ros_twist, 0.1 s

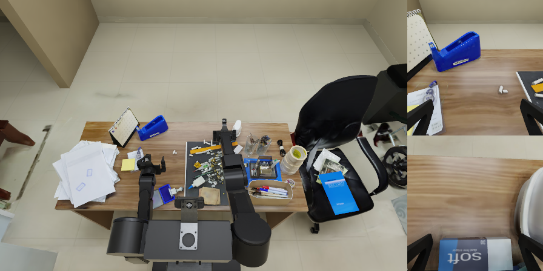R 698 -176 24, 58 -5 -81, 0 -100 6, 99. L 450 232 165, 94 -1 -33, -1 -100 0, 99. Camera -108 -45 1263, 54 0 -84, 1 -100 0

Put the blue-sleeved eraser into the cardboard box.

right_twist: {linear: {x: 0.002, y: -0.005, z: -0.010}, angular: {x: 0.01, y: 0.05, z: -0.02}}
right_gripper: {position: 0.099}
left_twist: {linear: {x: 0.000, y: 0.000, z: 0.000}, angular: {x: 0.00, y: 0.00, z: 0.00}}
left_gripper: {position: 0.099}
